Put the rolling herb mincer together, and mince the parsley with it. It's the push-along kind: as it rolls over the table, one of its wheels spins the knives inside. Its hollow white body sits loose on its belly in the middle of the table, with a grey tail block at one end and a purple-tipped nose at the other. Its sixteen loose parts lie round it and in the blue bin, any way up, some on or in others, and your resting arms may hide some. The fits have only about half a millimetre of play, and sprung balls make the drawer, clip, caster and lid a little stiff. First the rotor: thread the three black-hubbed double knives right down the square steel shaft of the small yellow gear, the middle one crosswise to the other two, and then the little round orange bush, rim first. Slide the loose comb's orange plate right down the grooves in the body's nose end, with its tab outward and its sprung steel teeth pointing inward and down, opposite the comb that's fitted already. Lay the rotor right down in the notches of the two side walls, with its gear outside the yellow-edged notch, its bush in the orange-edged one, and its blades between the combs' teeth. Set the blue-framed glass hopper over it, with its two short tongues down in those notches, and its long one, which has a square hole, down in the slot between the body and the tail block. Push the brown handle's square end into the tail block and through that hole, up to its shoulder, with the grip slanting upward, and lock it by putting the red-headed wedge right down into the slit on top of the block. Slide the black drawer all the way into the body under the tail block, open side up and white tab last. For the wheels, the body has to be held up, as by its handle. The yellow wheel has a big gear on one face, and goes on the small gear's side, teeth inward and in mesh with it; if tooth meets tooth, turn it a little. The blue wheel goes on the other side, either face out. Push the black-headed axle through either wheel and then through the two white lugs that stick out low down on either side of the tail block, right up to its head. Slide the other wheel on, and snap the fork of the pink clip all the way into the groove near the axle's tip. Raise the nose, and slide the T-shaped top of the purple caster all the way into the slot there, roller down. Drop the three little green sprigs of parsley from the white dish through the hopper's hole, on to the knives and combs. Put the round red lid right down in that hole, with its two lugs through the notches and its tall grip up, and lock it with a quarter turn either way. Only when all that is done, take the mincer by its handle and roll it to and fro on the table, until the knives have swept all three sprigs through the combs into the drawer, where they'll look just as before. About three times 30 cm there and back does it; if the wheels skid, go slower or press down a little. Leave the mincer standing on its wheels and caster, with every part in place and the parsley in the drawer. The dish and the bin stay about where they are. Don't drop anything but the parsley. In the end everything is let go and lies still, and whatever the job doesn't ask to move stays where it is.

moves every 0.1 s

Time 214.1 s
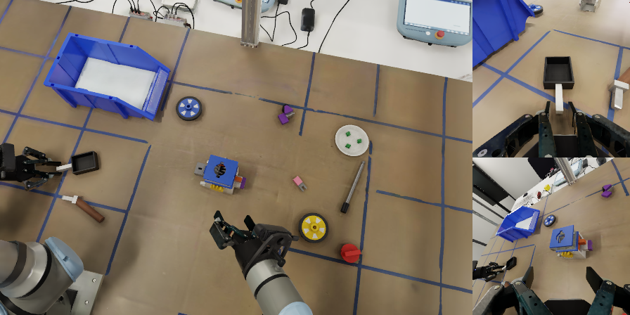C572 R494690275463559572582557495086 L357739317569570518526500403032

L502502501500501501468
L501501501500500500468
hold
L500501500500500500478
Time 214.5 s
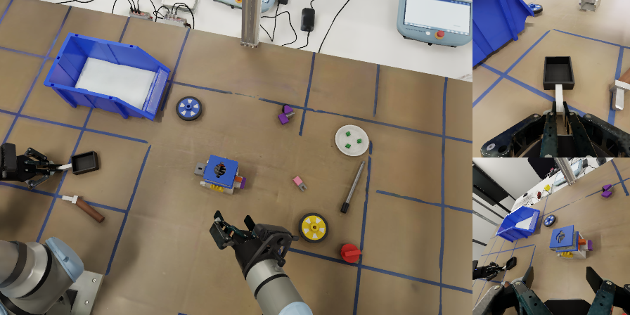C572 R494690275463559572582557495086 L357739318568571518526500403012

L500501500500500500488
L500500500500500500488
L500500500500500500488
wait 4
L500497500
L500495500
L500489500
L500483500
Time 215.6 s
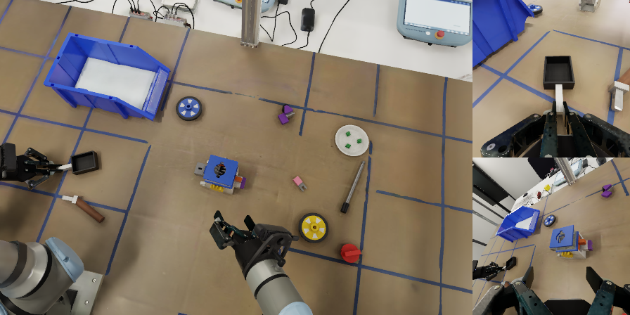C572 R494690275463559572582557495086 L357739317569570518526500403012

L499479501
L499476501
L499480501
L499486501
